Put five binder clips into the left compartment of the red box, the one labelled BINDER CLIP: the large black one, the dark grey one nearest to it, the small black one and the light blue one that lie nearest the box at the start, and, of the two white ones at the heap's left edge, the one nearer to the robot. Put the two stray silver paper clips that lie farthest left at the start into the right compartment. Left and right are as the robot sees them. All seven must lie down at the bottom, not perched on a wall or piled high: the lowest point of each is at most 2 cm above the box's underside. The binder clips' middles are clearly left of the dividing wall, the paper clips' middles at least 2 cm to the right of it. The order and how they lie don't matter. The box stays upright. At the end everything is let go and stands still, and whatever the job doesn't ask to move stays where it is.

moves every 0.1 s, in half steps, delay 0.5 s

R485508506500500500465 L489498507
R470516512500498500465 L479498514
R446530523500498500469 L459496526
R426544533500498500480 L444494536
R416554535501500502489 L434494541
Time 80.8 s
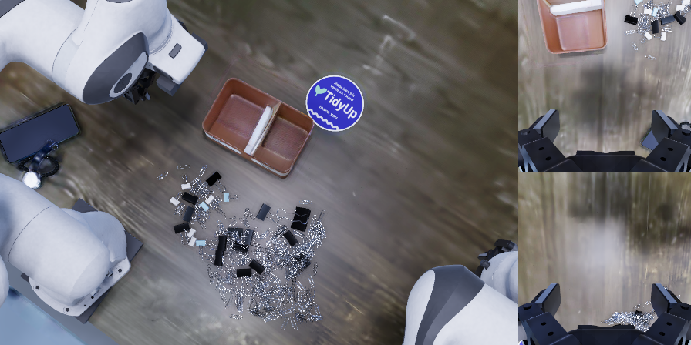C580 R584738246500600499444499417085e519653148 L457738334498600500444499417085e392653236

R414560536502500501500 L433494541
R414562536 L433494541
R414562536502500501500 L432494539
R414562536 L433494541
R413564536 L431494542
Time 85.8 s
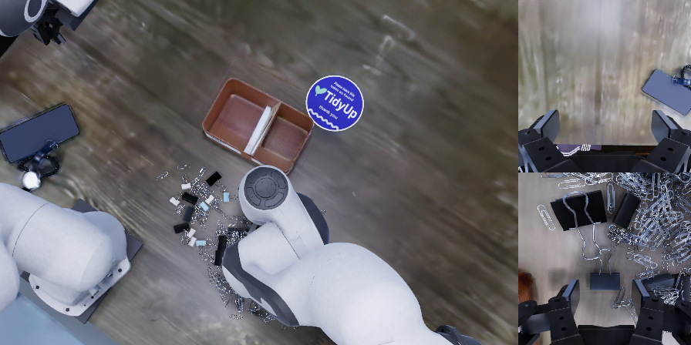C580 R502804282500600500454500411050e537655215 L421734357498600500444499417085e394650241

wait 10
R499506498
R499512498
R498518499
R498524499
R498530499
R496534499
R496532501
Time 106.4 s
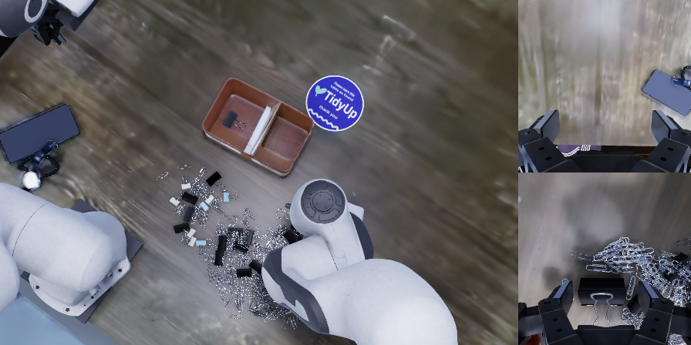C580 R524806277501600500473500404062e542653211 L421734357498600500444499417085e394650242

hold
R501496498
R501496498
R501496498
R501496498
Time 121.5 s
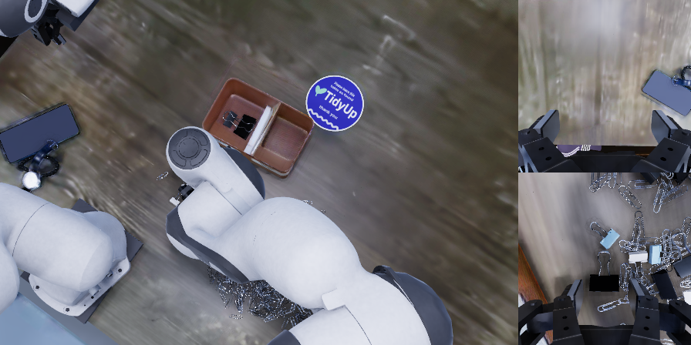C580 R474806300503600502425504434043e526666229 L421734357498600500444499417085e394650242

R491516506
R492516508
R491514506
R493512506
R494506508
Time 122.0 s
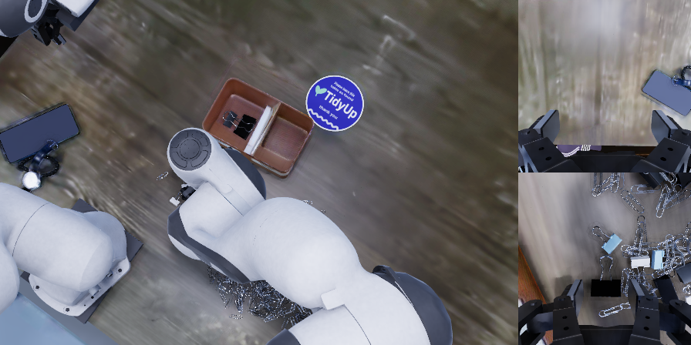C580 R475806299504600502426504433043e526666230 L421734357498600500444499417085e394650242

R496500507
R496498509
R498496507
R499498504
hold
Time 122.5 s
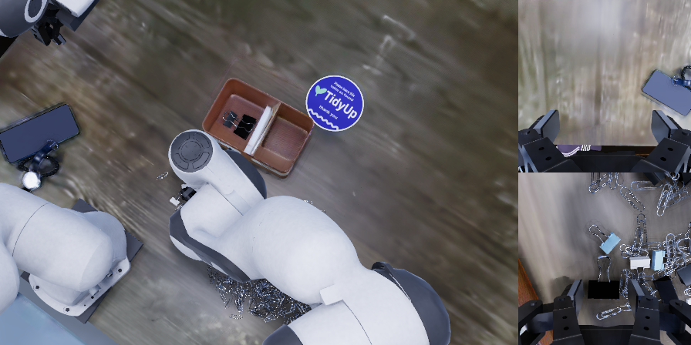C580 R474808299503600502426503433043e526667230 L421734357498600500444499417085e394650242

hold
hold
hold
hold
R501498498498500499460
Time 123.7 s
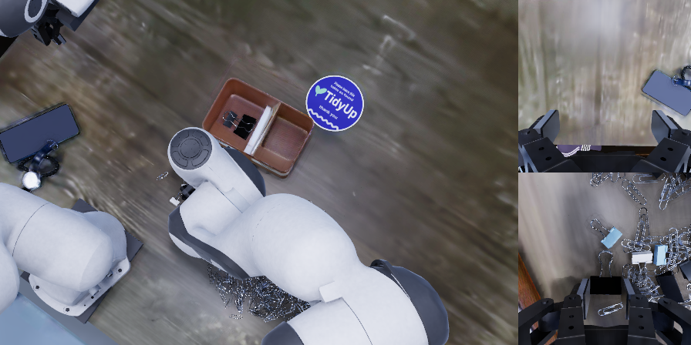C580 R474808300503600502426504433029e526668231 L421734357498600500444499417085e394650242

R501472498
R501454498500488500490
R501436498498478501490
R501426496499462502490
R503424495497452503490
R504428493497448503490
R506434490495444504490
R505438488495444504490
R508440490495442504490
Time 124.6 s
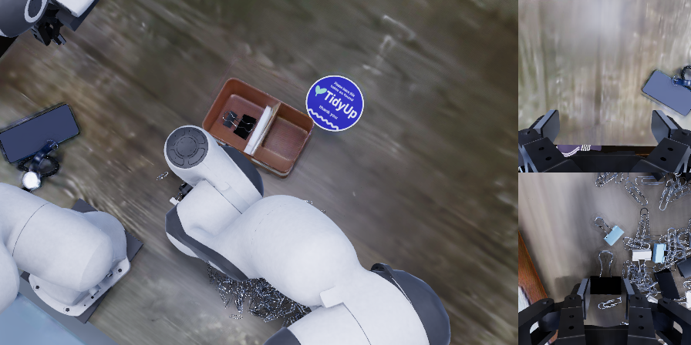C580 R473805301504600503430505429029e526666229 L421734357498600500444499417085e394650242

R508440492495442505490
R511440495495442505490
R512442499495442504490
R513444503497442503490
R513448509495442504490
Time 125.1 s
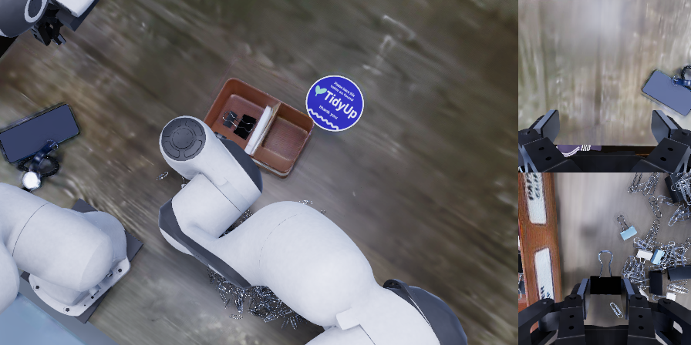C580 R473794302503600504455505411029e529662225 L421734357498600500444499417085e394650242

R514452515495442504490
R517458522495442504490
R518464526495442504490
R519474530495442505490
R517482533493442506490
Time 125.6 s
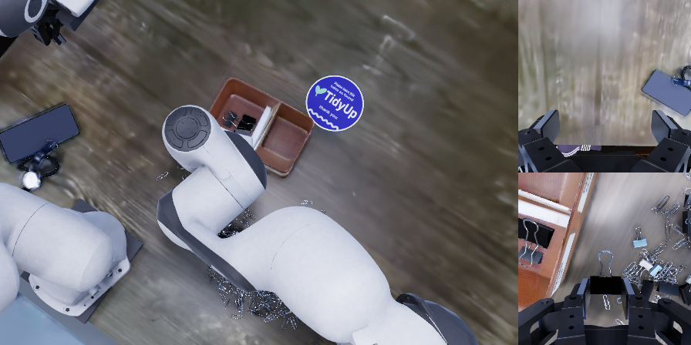C580 R475785304502600503488504401029e532659221 L421734357498600500444499417085e394650242

R516492535493442506490
R512500538493442506490
R511508539493440506490
R511514541495440504490
R511522541495440504490
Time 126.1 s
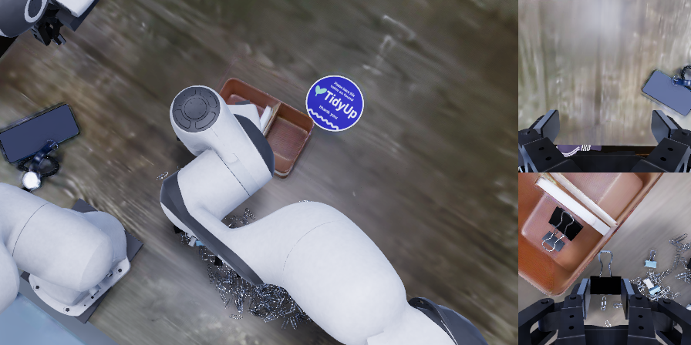C580 R479779310503600504522503403029e534659221 L421734357498600500444499417085e394650242

R509528539495440504490
R505536534495440504490
R504542528495438505490
R499546521497440505490
R496550516497440505490
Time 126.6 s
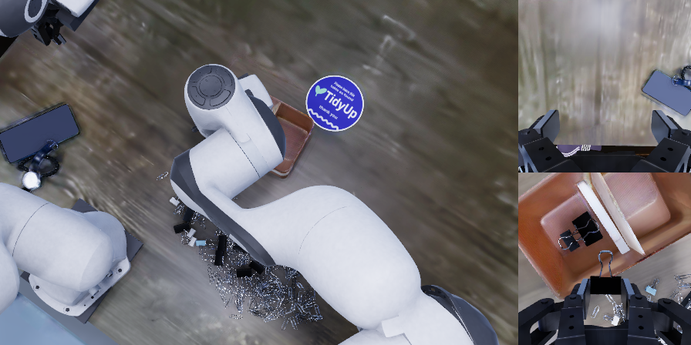C580 R484779317502600502553501415029e537662225 L421734357498600500444499417085e394650242

R492554510497456505490
R488552509500472506490
R488548509500484508490
R489540511502488508490
R491534513502490508490
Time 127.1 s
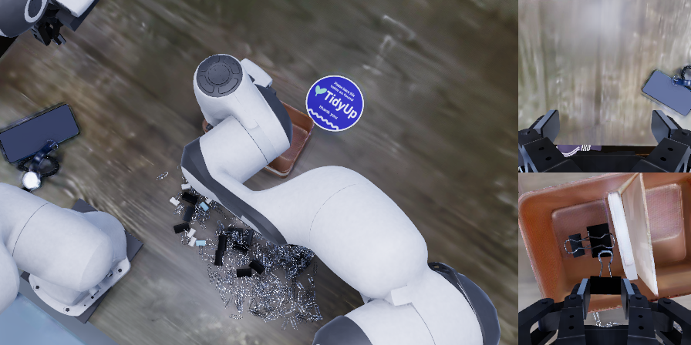C580 R487786321503600500579498438029e540667232 L421734357498600500444499417085e394650242

R493526512504492505490
R493522512504492505490
R491520513504494505490
R491520513504494505490
R491522513504494505490
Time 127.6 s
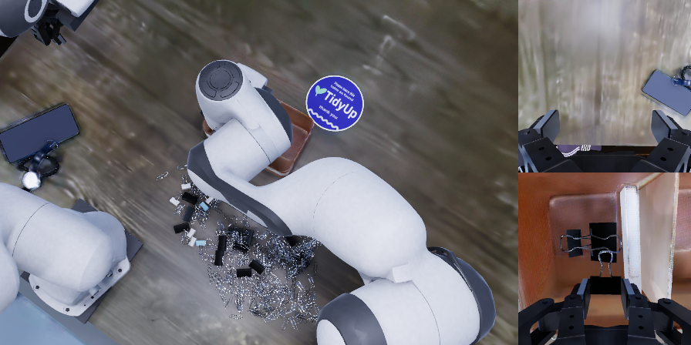C580 R486795321503600498586497449029e542672237 L421734357498600500444499417085e394650242

R491516513504494505490
R491510513504494505490
R491506513505494505490
R491502513505494505490
R491500511505494503490
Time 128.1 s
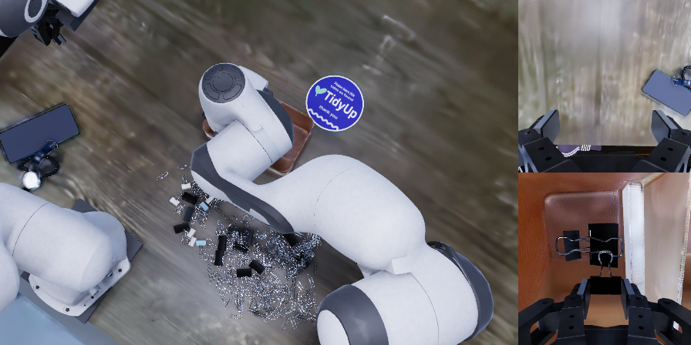C580 R486799321502600498586497449029e542674238 L421734357498600500444499417085e394650242

R492500508503496503490
R494502508503496503490
R495502505
R499502504
hold
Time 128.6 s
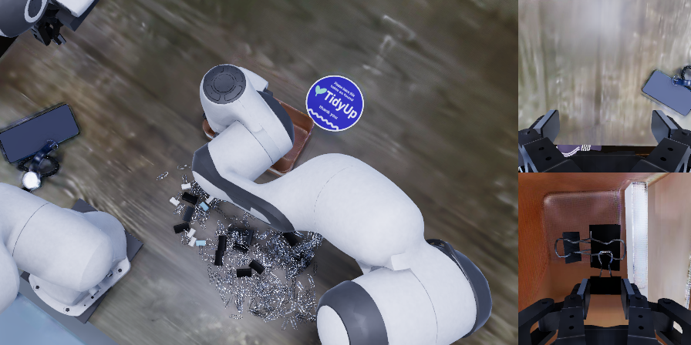C580 R486801321502600498586498450029e542675239 L421734357498600500444499417085e394650242

hold
hold
hold
R499490498500500500514
R499480498500500500509
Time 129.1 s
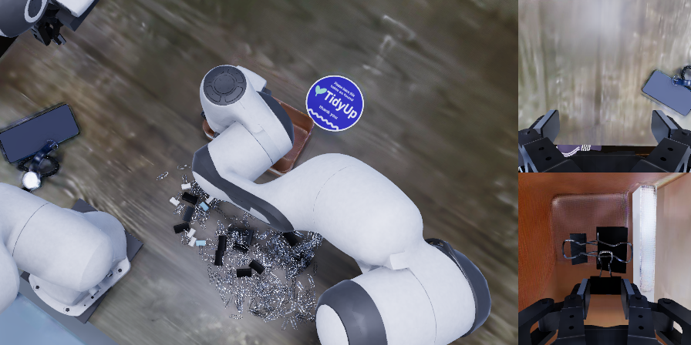C580 R485801322500600500587500451029e542676239 L421734357498600500444499417085e394650242

R499456498500500500509
R499432496
R499410490498512501500
R502396483496522499500
R505400464494538500500
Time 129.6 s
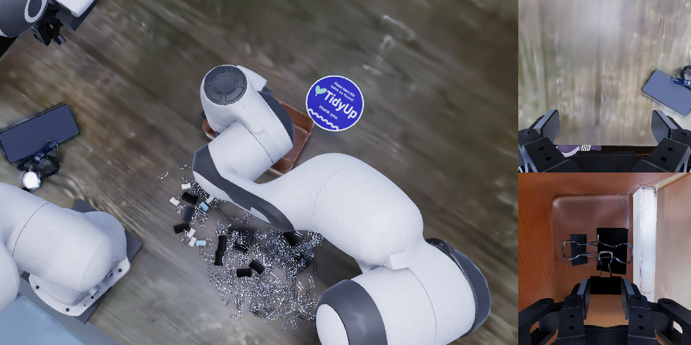C580 R485801323500600500587500451033e542675239 L421734357498600500444499417085e394650242

R506412446493550498500
R504436424493558498500
R503456406493560498500
R506474393493562498500
R505484389495562497500
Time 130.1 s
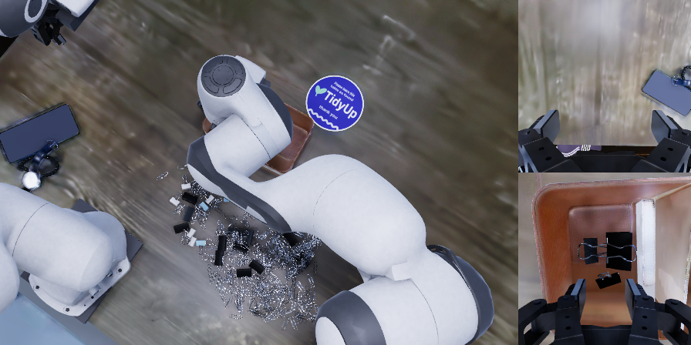C580 R484791325499600502585502448038e541672236 L421734357498600500444499417085e394650242

R505490391497564497500
R506492393499564496500
R504500393499564496500
R504506395499564498500
R504518401499564498500
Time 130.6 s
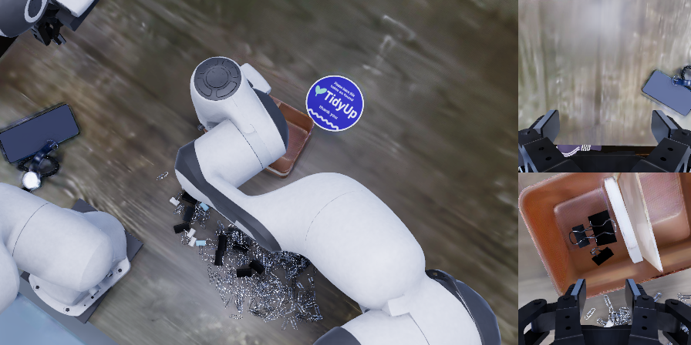C580 R482782318499600501565501424038e539664228 L421734357498600500444499417085e394650242

R508530409499564498500
R511552420499556496500
R514566430499548496500
R514562444499536498500
R514562461501524498500
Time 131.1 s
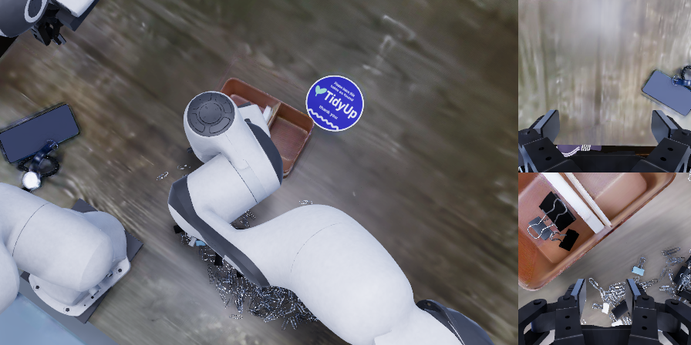C580 R480783304499600500535500406038e536658220 L421734357498600500444499417085e394650242

R512560474501514498500
R511556480501510498500
R508552483499508498500
R508544483499508498500
R506536486499506498500
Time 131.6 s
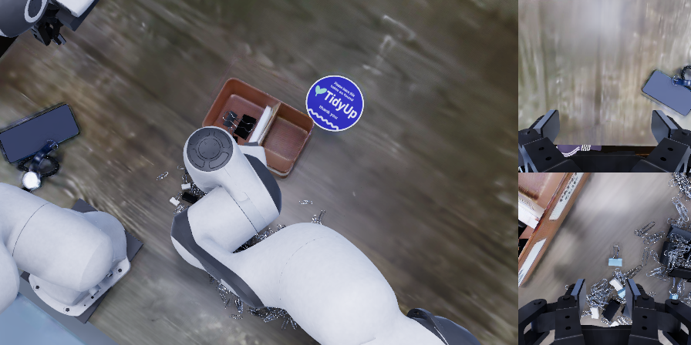C580 R480792293499600499509500400038e533657218 L421734357498600500444499417085e394650242

R507530488499506498500
R505526488499506498500
R506524490499506498500
R504524491501506498500
R504520493501506498500
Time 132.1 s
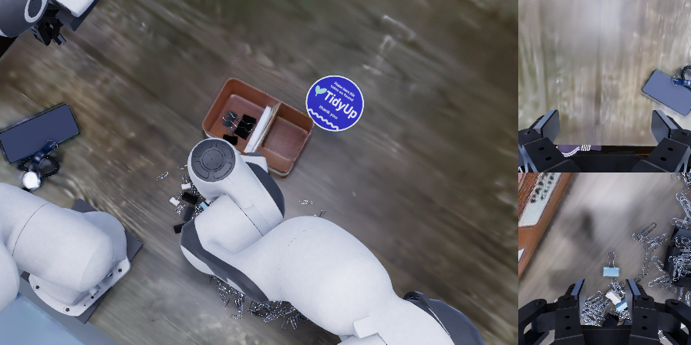C580 R480800292499600500506500400038e533660223 L421734357498600500444499417085e394650242

R504514493499506498500
R504510493499508498500
R505506495499508498500
R505504495499506498500
R505504495499506498500
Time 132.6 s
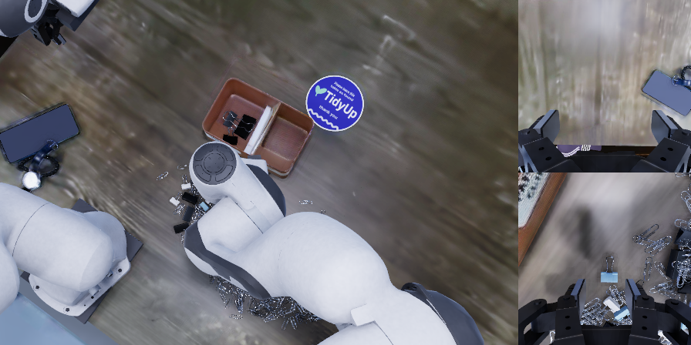C580 R481804291499600500506500400038e533662225 L421734357498600500444499417085e394650242

R503504495
R503504495
R503502495
R503500495
R503500497
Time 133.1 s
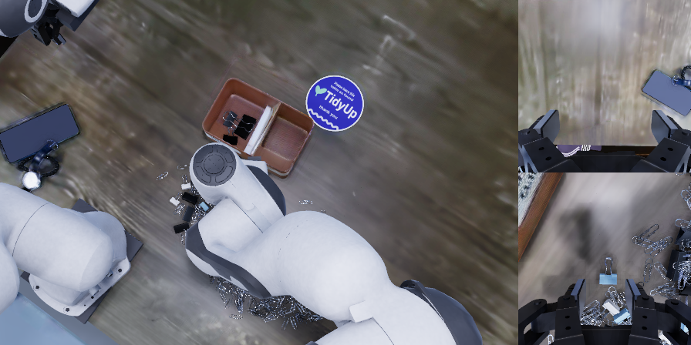C580 R481805291499600500505500400038e533662226 L421734357498600500444499417085e394650242

R503500497
R503500497
R501498498
R501498496
R501498496
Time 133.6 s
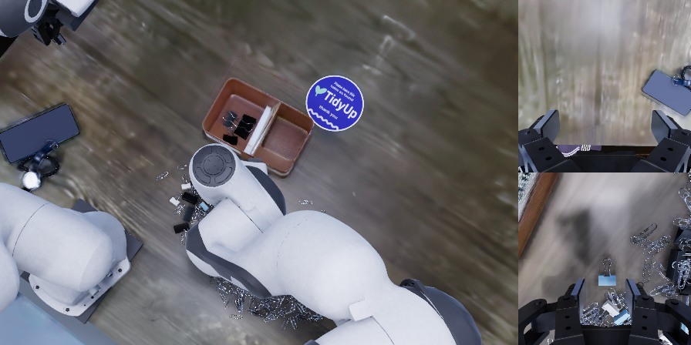C580 R481806291500600499503499400038e533663226 L421734357498600500444499417085e394650242

R501498496
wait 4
R504502499502500499494
R506508500502500499494
R506510500
R505514503
R503518503
R499518504
R497516505
R495514505
R493512506
R493510506
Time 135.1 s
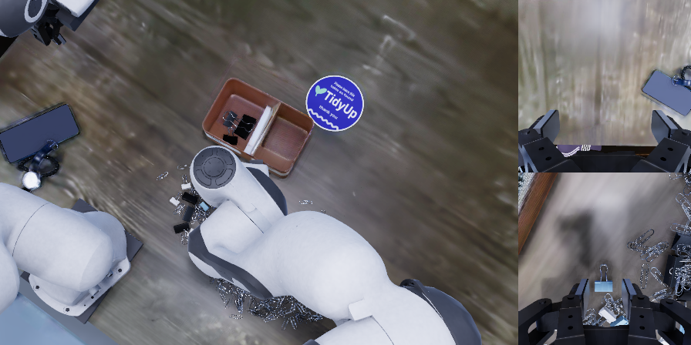C580 R482807290501600499504499400032e532663226 L421734357498600500444499417085e394650242

R493510506
R495508505
R497508505
R499504502
R499500502
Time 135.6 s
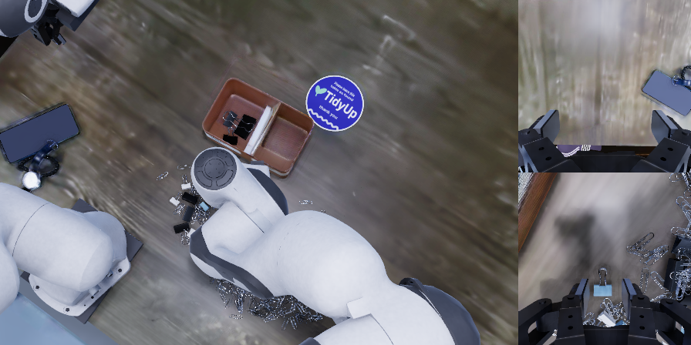C580 R483808290502600499504499400032e532663227 L421734357498600500444499417085e394650242

R499498502
R499498504
R499498504
R499498504
R499498502
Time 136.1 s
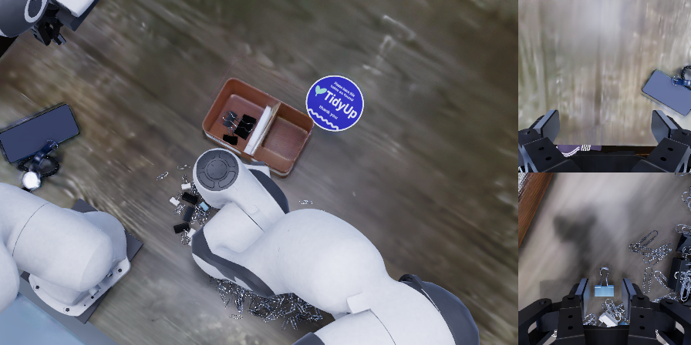C580 R482809290500600500503500400032e532664228 L421734357498600500444499417085e394650242

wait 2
R500498500498500501468
R500498500498500501468
R502500499498500501472
R502500499498500499482
R501500498498500499483
R501500498498500499483
R501500498498500501483
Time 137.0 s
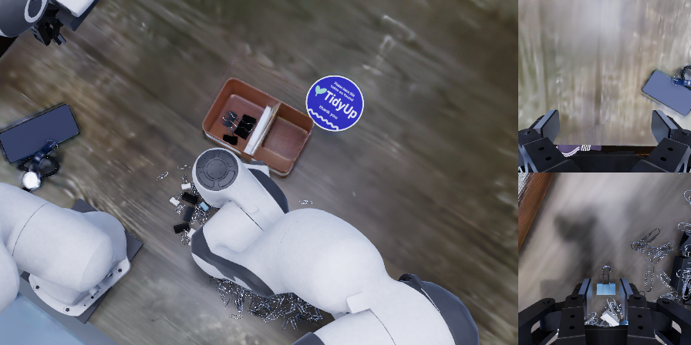C580 R482809291500600500503500400023e532664228 L421734357498600500444499417085e394650242

hold
hold
R499486498
R499472498
R499438498500490500490
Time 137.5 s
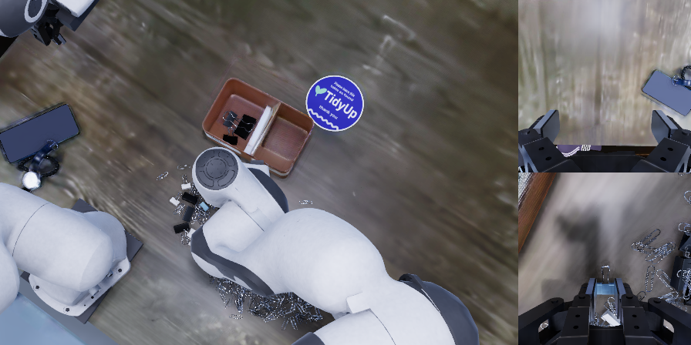C580 R482809291500600500503500400017e532664227 L421734357498600500444499417085e394650242

R501406498500478500490
R505378505502462499490
R513362511502454499490
R523368531503448497490
R530382548503446497490
R533412566502448499490
R529440577500450500490
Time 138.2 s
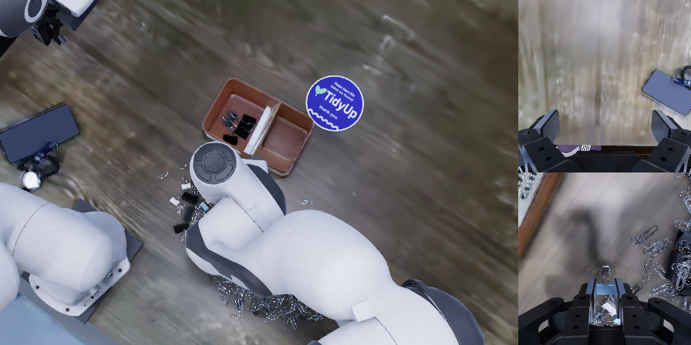C580 R481803291499600499508499400017e533662225 L421734357498600500444499417085e394650242

R523464568498458501490
R518484574497460503490
R516496581497458503490
R515504579499462502490
R520508588498460501490
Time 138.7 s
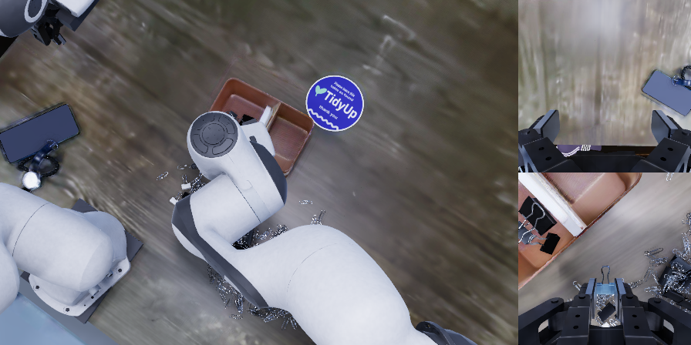C580 R484782300501600501538500408017e535655215 L421734357498600500444499417085e394650242

R523512593500458500490
R520510588499462498490
R520522590500460500490
R519534592500456500490
R516536583500460500490
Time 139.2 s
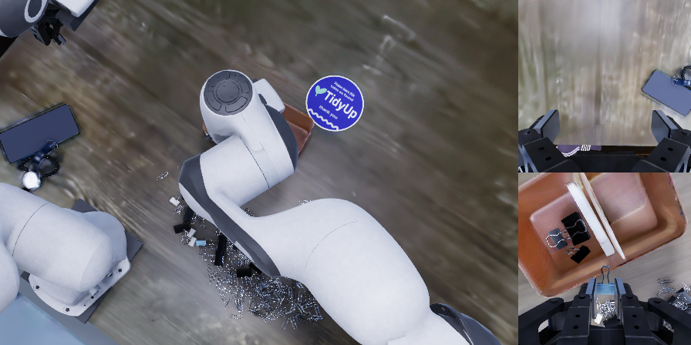C580 R488777313500600500558500419017e538659221 L421734357498600500444499417085e394650242

R511558570501462498490
R507574556501464498490
R502578545501466498490
R497576534501476498490
R493566529504484499490
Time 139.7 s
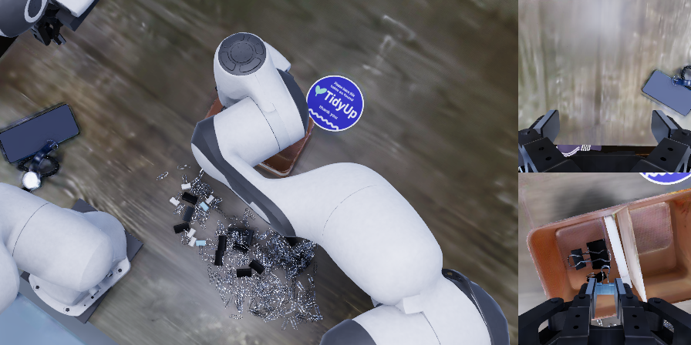C580 R492779327499600499576500434017e542666231 L421734357498600500444499417085e394650242

R492554523506490498490
R491542521508492498490
R493532521508492498490
R495526520508494498490
R495522520508494498490
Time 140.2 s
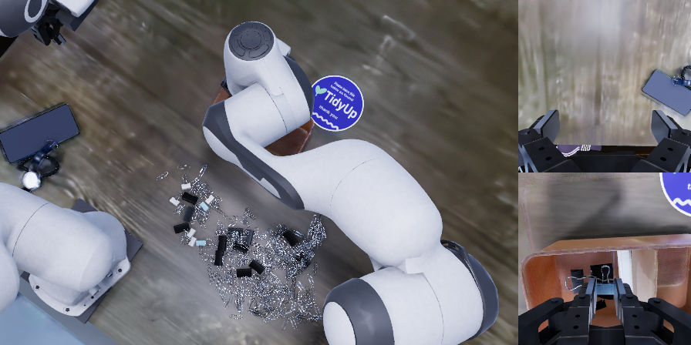C580 R495791334499600497585499448017e544676240 L421734357498600500444499417085e394650242

R495522518508494498490
R495522518508494500490
R495522518508496500490
R495516518508496500490
R497510518508496498490
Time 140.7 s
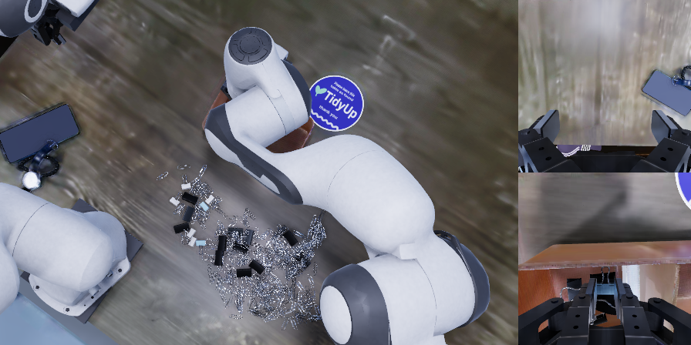C580 R495799334499600496586498449017e544681243 L421734357498600500444499417085e394650242

R495504518508494498490
R494502516508494498490
R494502516508494498490
R496502516508496498490
R495502514508496498490
